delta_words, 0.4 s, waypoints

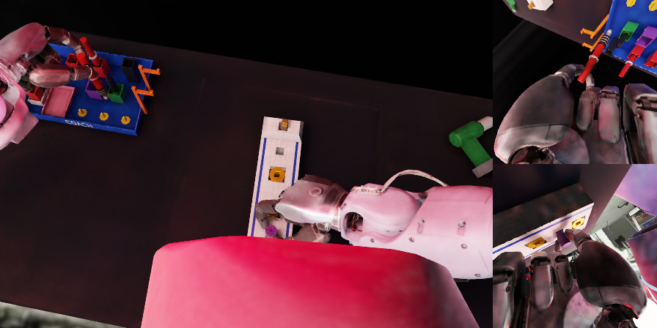R 43 725 131, -44 87 -23, 47 1 -88, 17, tips -49 -75 197, -46 -101 197, -28 -75 101, -8 -76 93, 11 -84 84. L -264 582 389, 56 78 27, -54 11 83, 10, tips -43 86 191, -43 105 191, -28 79 96, -7 80 91, 13 87 82. Camera 790, 0 94 34, 100 0 0

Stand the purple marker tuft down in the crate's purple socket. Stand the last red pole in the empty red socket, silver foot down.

R tipaway 0 close 17 L left 82 down 61 away 100 tipaway 3 ccw 25 tipleft 2 close 10t500500500
